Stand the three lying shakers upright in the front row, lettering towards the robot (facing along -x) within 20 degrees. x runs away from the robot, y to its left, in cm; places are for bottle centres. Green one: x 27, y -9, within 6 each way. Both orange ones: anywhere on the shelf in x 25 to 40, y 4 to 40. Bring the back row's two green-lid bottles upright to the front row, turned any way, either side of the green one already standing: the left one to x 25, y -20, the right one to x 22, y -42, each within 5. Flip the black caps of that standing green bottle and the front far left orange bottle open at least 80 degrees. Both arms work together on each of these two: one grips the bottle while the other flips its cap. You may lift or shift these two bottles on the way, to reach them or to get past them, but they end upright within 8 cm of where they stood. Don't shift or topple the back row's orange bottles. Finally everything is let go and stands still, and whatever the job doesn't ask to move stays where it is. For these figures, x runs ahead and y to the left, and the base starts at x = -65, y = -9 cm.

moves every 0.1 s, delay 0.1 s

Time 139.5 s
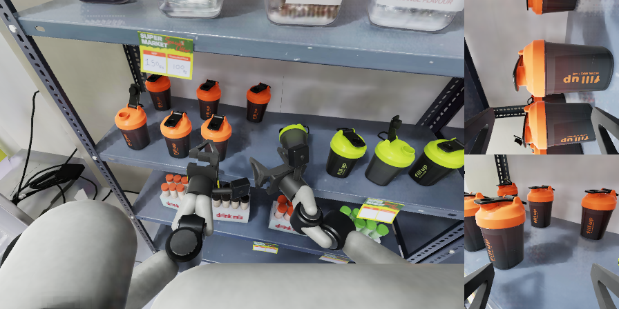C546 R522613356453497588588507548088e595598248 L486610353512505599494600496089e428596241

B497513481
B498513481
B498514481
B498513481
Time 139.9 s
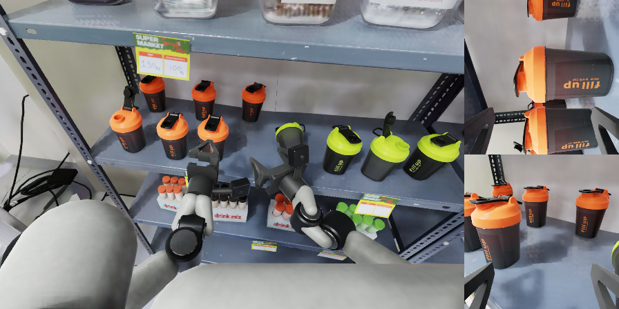C546 R520608361452497588587507548088e594592253 L484605358512505599494600496089e427591246

B497513481
B497513481
B497513482
B498514482
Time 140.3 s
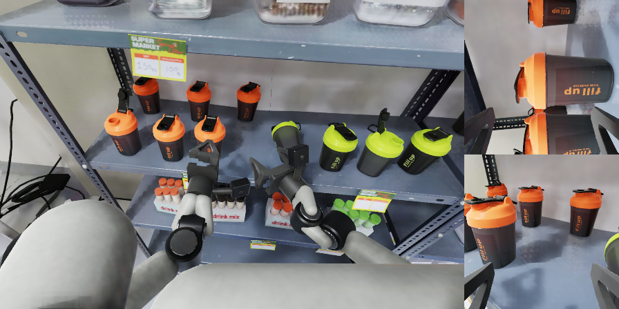C546 R523611357452497588587507548088e597595249 L487608354512505599494600496089e429594242

B498514481
B498514481
B497513481
B497513481
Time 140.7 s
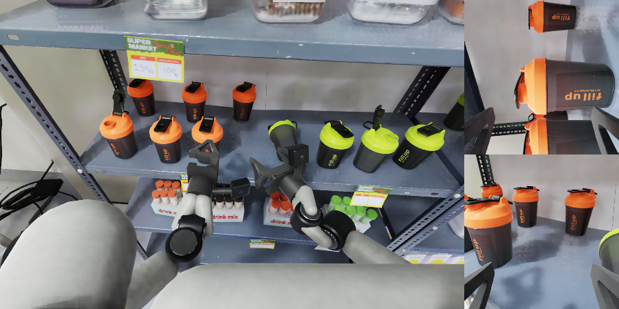C546 R525608358453497588588507547088e598593250 L488606356512505599494600496089e430591244

B497509487
B498506493
hold
hold
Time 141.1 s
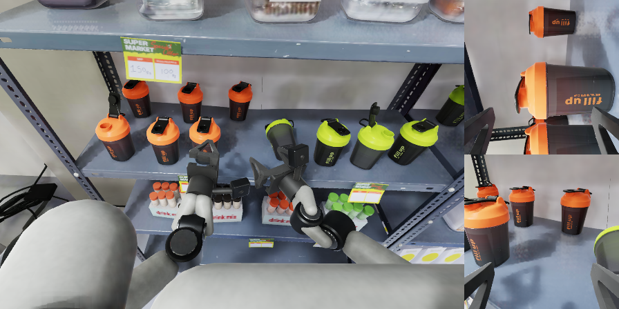C546 R524608359452497588587507548088e598593251 L488606356512505599494600496089e431591244

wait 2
R502500501499502499500
R504501503498503498500
R509502506495506495500e493507491
R513503508493508493500e490510490
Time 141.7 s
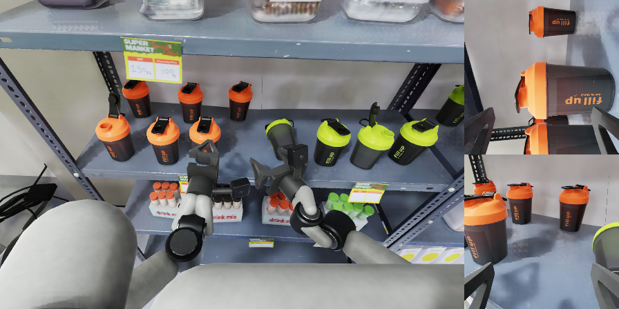C546 R521610357454503589589505545088e593593248 L484605354512505599494600496089e426591242

R517503509491511492500
R519507509489512490500
R520503509489512490500e478515492
R521498510490513491500e466523488
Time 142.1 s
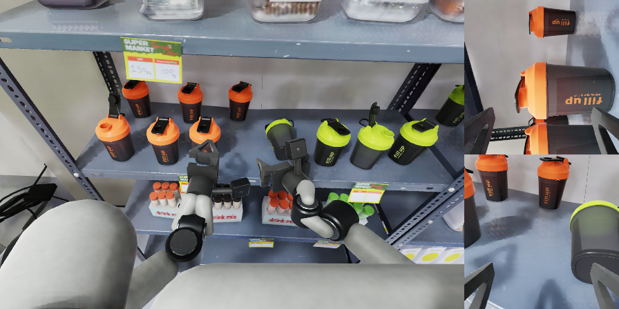C546 R529613361470523593595497531088e589596246 L484605354512505599494600496089e426591242

R510498504495508497500
R507502500494506497500
R514502502493508494500e478510497
R515498503494508494500e474511498
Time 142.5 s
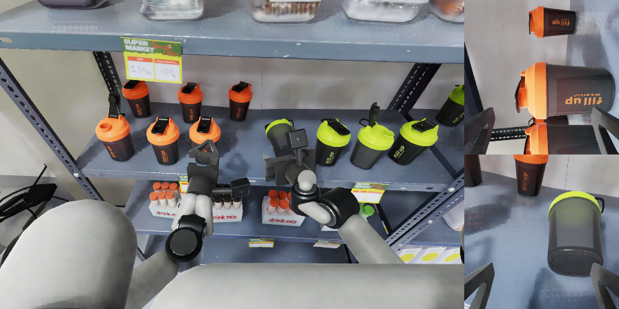C546 R534614362483535592597493521088e581602245 L484605354512505599494600496089e426591242

R508497503497505498500
R506499501497504498500
R509500501496505497500
R511498502496506496500e478507500
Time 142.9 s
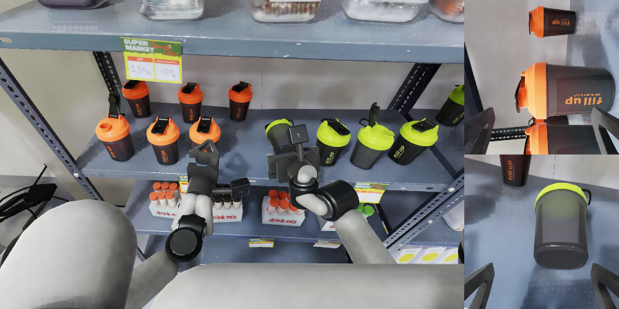C546 R536615362489541590598491517088e574605245 L484605354512505599494600496089e426591242

R511495503497506496500e475507500
R505497501498503499500
R505500500498503499500
R506500500497503498500e483503499
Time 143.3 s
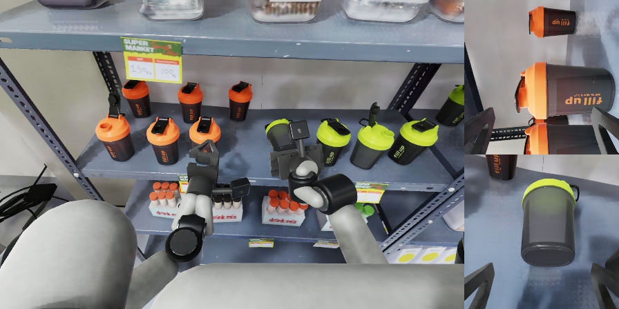C546 R538614363495545589598488512088e568607245 L484605354512505599494600496089e426591242

R506498500498503498500e485503498
R502498500
R502499500
R502500499
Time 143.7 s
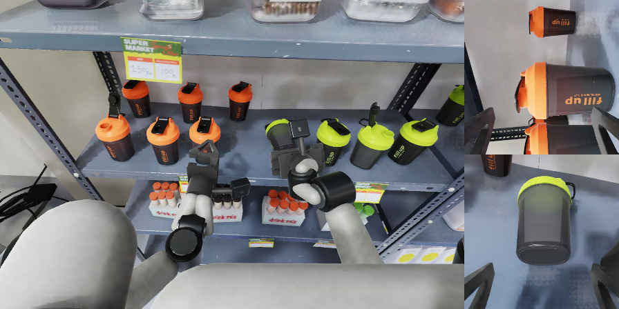C546 R539613364497546589598486510088e565607245 L484605354512505599494600496089e426591242

R502500499
R502500499
R502499500
R502499500
R501499500
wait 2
